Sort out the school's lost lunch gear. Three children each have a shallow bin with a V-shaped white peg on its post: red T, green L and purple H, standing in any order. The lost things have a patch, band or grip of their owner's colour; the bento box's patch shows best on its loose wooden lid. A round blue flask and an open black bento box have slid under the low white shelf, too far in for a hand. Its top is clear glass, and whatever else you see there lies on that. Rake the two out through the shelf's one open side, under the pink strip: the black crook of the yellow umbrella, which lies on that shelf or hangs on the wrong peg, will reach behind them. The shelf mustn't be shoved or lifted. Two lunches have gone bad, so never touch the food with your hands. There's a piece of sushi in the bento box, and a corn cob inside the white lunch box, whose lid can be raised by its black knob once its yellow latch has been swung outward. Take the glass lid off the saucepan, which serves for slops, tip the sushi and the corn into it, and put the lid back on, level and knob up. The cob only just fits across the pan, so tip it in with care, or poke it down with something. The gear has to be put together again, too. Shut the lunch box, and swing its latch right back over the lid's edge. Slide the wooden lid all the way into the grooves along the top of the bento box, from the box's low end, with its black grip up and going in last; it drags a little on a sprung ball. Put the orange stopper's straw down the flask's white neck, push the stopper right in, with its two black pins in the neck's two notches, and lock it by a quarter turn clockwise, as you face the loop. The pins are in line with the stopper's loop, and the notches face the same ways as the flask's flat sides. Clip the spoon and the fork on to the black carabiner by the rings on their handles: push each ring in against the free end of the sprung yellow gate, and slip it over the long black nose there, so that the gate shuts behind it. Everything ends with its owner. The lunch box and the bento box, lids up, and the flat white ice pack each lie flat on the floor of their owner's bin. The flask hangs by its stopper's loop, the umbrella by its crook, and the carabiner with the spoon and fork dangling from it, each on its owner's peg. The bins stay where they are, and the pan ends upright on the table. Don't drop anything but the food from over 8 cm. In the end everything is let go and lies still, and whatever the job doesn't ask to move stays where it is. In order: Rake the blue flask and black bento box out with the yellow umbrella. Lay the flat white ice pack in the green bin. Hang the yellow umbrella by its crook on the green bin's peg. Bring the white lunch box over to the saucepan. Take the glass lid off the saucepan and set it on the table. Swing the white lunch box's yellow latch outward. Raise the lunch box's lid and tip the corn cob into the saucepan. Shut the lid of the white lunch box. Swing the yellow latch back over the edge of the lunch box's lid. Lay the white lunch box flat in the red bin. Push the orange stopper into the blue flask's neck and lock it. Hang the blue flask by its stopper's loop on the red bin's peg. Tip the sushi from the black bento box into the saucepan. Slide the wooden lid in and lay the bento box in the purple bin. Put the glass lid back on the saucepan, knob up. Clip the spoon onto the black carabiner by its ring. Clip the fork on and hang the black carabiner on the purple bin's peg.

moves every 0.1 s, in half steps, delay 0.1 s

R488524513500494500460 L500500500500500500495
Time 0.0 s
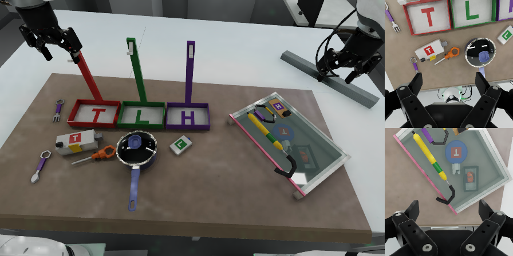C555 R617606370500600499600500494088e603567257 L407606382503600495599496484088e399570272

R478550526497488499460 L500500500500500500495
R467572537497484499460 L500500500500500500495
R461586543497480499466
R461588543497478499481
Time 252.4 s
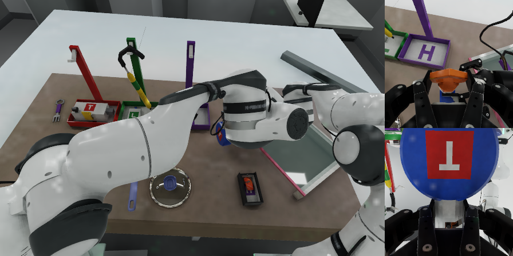C555 R542665370403500478522499403039e608586297 L546647374483571568597502523059e448591279

R498496494 L497524493503536497490
R496496491 L498524490501538497490
R496496491 L497522488501540497490
R496498489 L496520484501540497490
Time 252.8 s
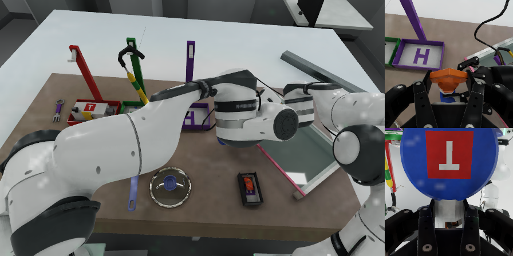C555 R542665371402501478522500402039e608586297 L547647375492571570599502510059e444587278

R496498489 L496518484501540497490
R496498489 L496518484503540497490
R495500487 L496516484503540497490
R495500487 L495514483503540497490
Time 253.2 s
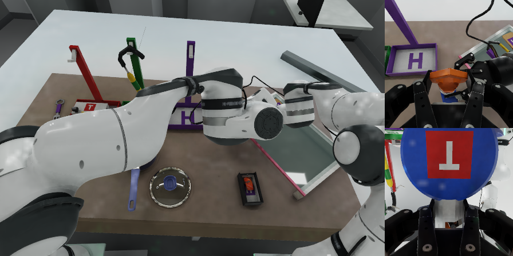C555 R542665371402501478522500402039e608586297 L547646375503571570600501494059e438583278

R495502487 L495512483501540497490
R495502487 L495510483501540497490
R495502487 L494510481501538497490
R495504487 L494508481501538497490
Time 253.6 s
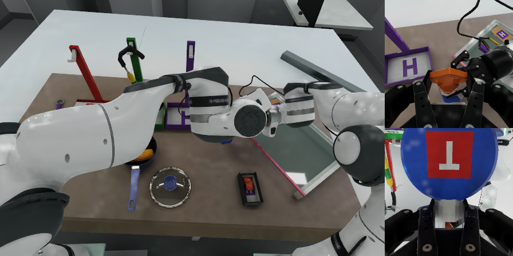C555 R542664371402501478522501402039e608586297 L548646376515571569597501477059e434580278

R494506485 L494508479499538498490
R494506485 L493508477499538498490
R494508485 L490506476497538497490
R495508487 L490506474497536497490
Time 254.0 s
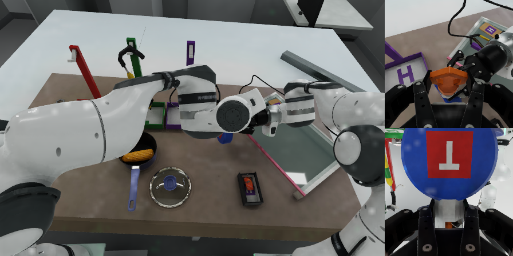C555 R542664371403501478522501403039e608586296 L548645376527570566592502461059e430579278

R495508487 L489506472497536497490
R496510489 L490504474499536496490
R497510488 L490504474499536496490
R498510490 L488502475499536496490
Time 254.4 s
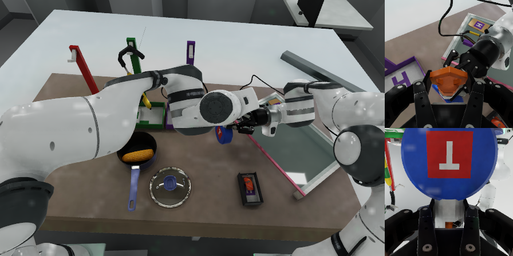C555 R542663371403500477523500403039e608586296 L549645376537571560584501446059e427578279

R498512490 L488502475499534498490
R498512490 L488502475499534498490
R498512490 L488502475501534497490
R499510492 L487500477501534497490
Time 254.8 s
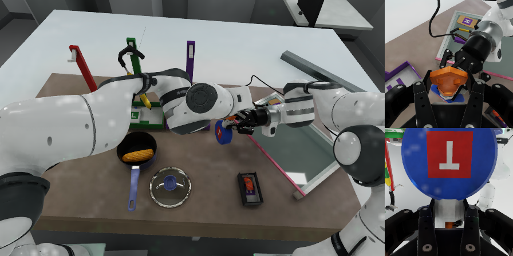C555 R542663370403500477523500403039e608586296 L549645375546572552574501433059e425577279

R500508496 L487498479503534497490
R501506497 L486496482503534497490
R500504500 L484494483505532496490
R501504502 L485494484505532496490
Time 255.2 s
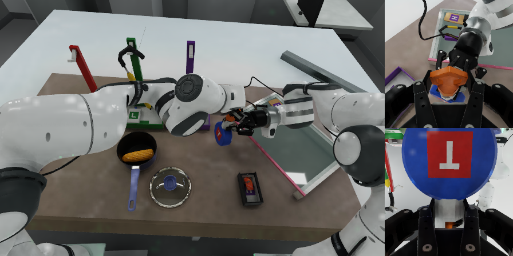C555 R541664369403500477523499403039e607586296 L550646374555573542562499421059e424577281

R503504501 L486494486507530495490
R503504503 L487494488507530497490
R506504504 L489494489507530497490
R506504504 L490494491506530500490
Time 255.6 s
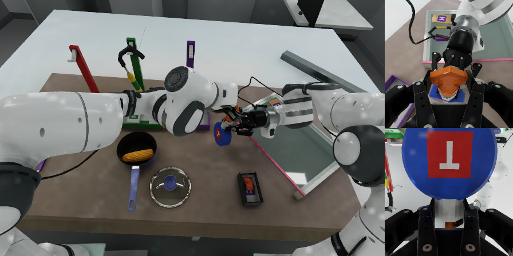C555 R541664369403500476524499403039e607586296 L549645373562571532548498412059e421577282

R506506504 L491494493506530500490
R509506505 L493496494504530500490
R509506507 L495494498504530500490
R509506507 L497494499504530500490
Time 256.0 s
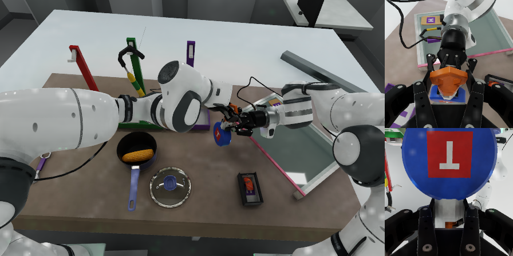C555 R540664369403499476524500403039e607586296 L548645372567571523533499406059e420577284

R509506507 L498494501504530500490
R509504505 L498494501504526499490
R506504504 L496494501502522499490
R503504503 L496494501502516499490
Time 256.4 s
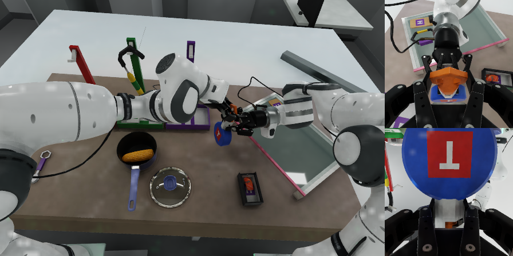C555 R541664369403500477523500403039e607586296 L548646371570571513519499402059e419578286

L496492501504512499490
L496492500504508500490
L497490499504504500490
L497490497
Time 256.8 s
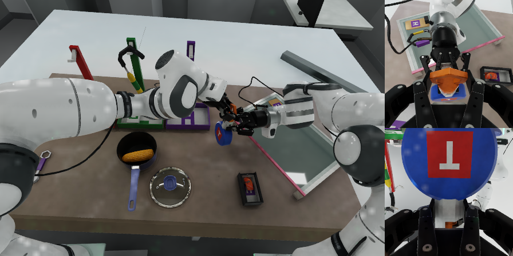C555 R542665370403500478522500403039e608586296 L548646372570571509514498401059e418579288

L497490497
L497490497
L497490497
L497490499
L497490499
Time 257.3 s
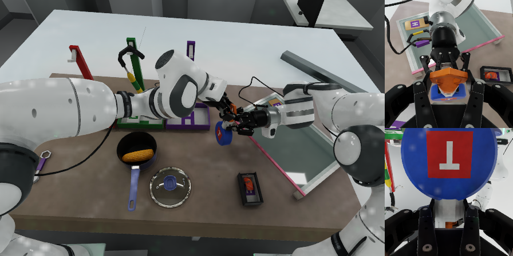C555 R542664370403500478522500403039e608586296 L548646372570571508513498401059e418579288

L497490499
L496492500
L496492500
R497504499 L496494500
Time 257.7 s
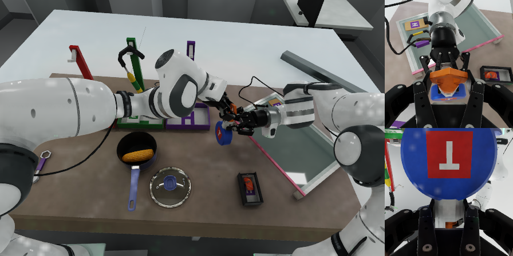C555 R542664370403500477523500403039e608585296 L548645371570571508512499401059e418578288

R497506499 L496496501
R497508499 L496498501
R497508499
R497510499
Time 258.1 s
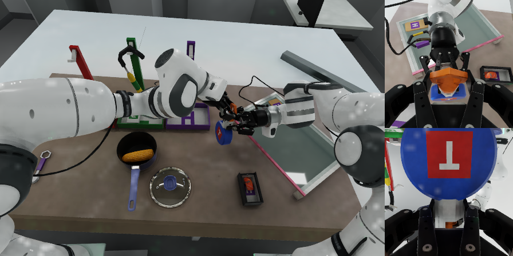C555 R542663369403500477523501403039e608585296 L548645371570570508512499401059e418578288

R497510499
R497510499498500501531
R497510499498500501531 L496502501498498501490
R497510499498500501531
R498510501498500501525 L498504501
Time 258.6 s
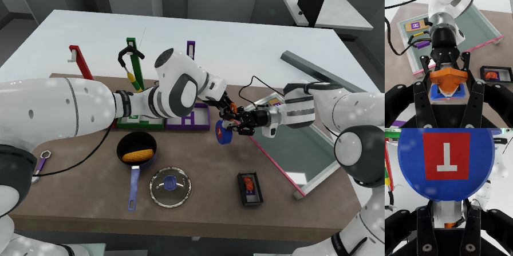C555 R542663369403500477523500403051e608585296 L548644372570570509512500401059e418578288

R529508512500500500512 L497502497
R558508520 L493496494
R574508524 L491490493
R593506527506496498500 L483480494
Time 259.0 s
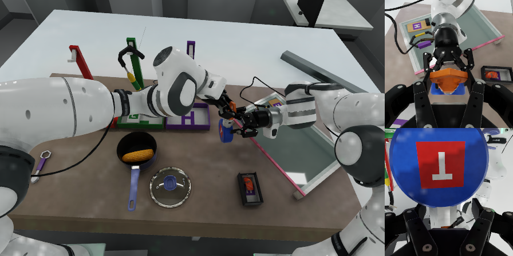C555 R544664369403500477523500403070e608585296 L547643372570570509512501401059e417578287

R602508528509492496500 L474470495
R593510527511490496500 L473468496
R583502525521484494500 L449476497493490499490
R571496521529478491500 L432488497493484499490
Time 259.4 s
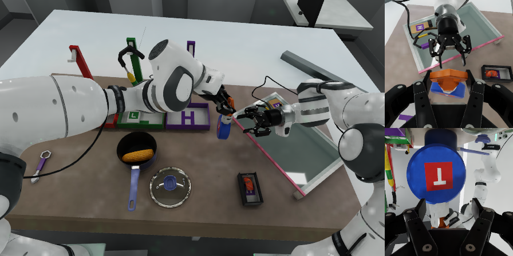C555 R559665371403504476524502403070e612587297 L544637373570570511513502401059e416576283

R550490517527478491500 L437506493491486499490
R541486516527480491500 L422516494494482500490
R538488513525480492500 L414518496494480500490
R541490512527480491500 L402518498494476502490
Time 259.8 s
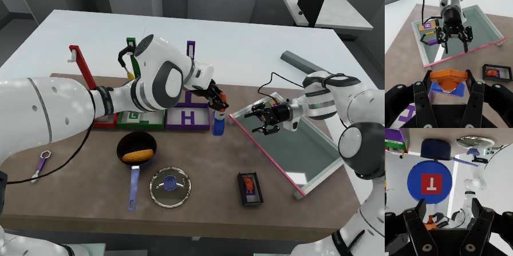C555 R567666372406514469533512406070e614589299 L536633374570570515521501402059e413573276

R532490511521484494500 L418518499496480501490
R535490512521482494500 L416516499496478501490
R536490509523482493500 L414514500496476500490
R542490509525480492500 L405514504496472500490
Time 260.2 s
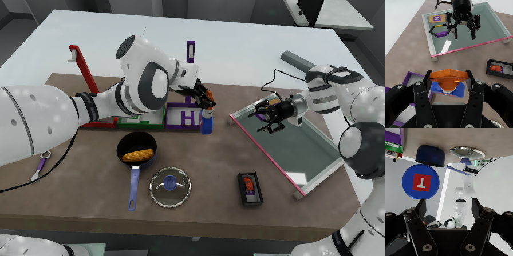C555 R571666372409523464540519410070e614589298 L523633376568570522530501405059e411570268

R534488510520484496500 L421516502496478500490
R534488510521482494500 L418514499495476498490
R538488509523482493500 L416512499495474498490
R542488507525480492500 L406512501495472498490
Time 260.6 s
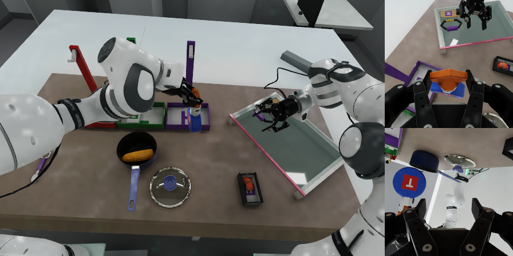C555 R576666372414531461548526416070e614589298 L511632378565570529540502408059e409569260

R533486508519484494500 L422514499495476498490
R533484508521484494500 L419512498492474497490
R537486507523482493500 L418510499492472497490
R541486505524480490500 L408510502492470497490
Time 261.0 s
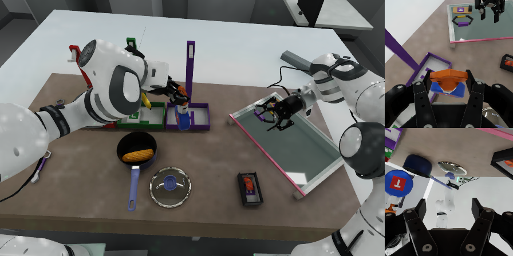C555 R582666372418539458555532423070e615589298 L499632379561570536549503413059e408569253

R532482504520484492500 L426510499494476496490
R532480504520484492500 L422510499494474496490
R534480504522484491500 L420510500493472494490
R538482504526482490500 L410510502493470494490
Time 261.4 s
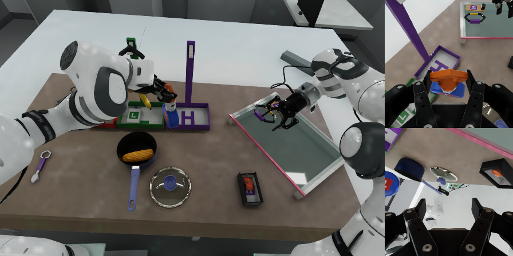C555 R587666372424547456562536430070e615588298 L487631381556570543558503419059e407569247

R530482505522486491500 L426512499493476494490e503506460
R531482507524486490500 L424512498494476496490e505506459
R533484506526486490500 L420510500494474496490
R537484507528484489500 L412510501492472497490
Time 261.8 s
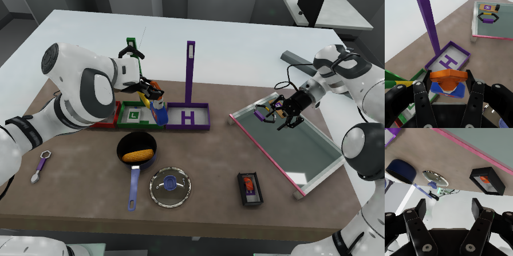C555 R592666372429555456569540439070e614587297 L475630383552570549567503426059e406569241

R530484505522486491500 L432510497491476495490
R529484503524486490500 L428510497493476494490
R532486504523484488500 L424510498493474494490
R536486503527482487500 L412510501494472496490
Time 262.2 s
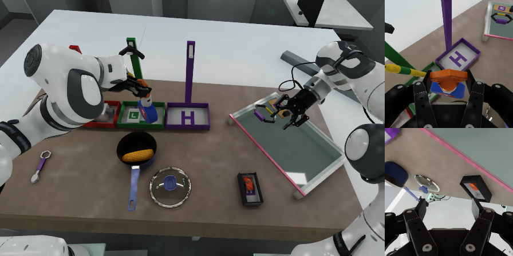C555 R598666373435563458575542448070e614585294 L463629385546570555574503433059e407570237

R525484503522486489500 L426510499494476496490
R524484501522486491500 L423508501495476498490
R528486500524486490500 L419508502495474498490
R533490497527484487500 L409508504495472498490
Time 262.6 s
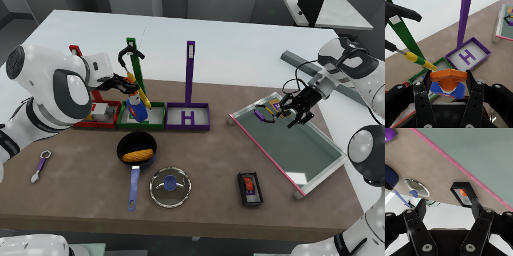C555 R603665374442571460580543458070e613583292 L452628386541569559581502442059e408571234

R524490495522486489500 L425510502495476498490
R523488493522486489500 L423510501495476498490
R523488493524486490500 L419510502495474498490
R529488493526484490500 L407510505495470498490
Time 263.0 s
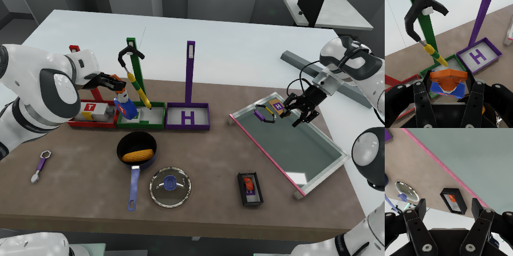C555 R608665374448578464585542469070e613581289 L440627388535569563587501451059e410572231

R522488491522486491500 L423510503495476498490
R522486491522486489500 L423510503495476498490
R525488492523486488500 L420508504495474498490
R529488493525484488500 L410508506495472498490
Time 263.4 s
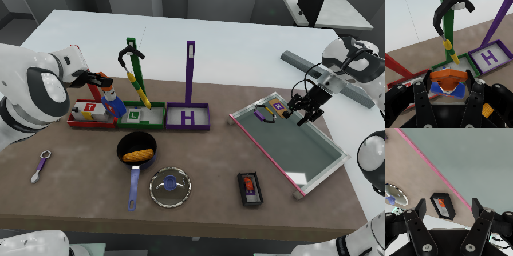C555 R613665375455584469589541479070e612578285 L428626390528569567592501460059e412573231

R522488491520486490500 L426510504495476498490
R522488491522486489500 L423510503497476497490
R525488492523486488500 L420508504497474497490
R529488493525484488500 L410508506497472497490
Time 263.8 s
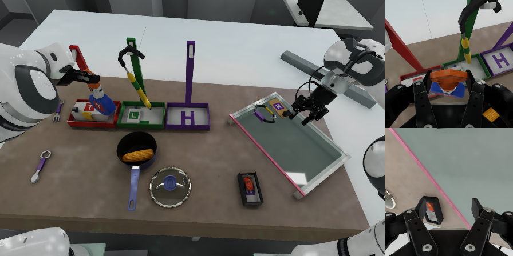C555 R619665375461589475592537489070e611576281 L416625391520569569596501471059e414573231

R522488489520488492500 L426508504497476497490
R524486490522486491500 L424508504497476497490
R529486493525484488500 L421508506497474497490
R532488494527482487500 L419506509497474497490
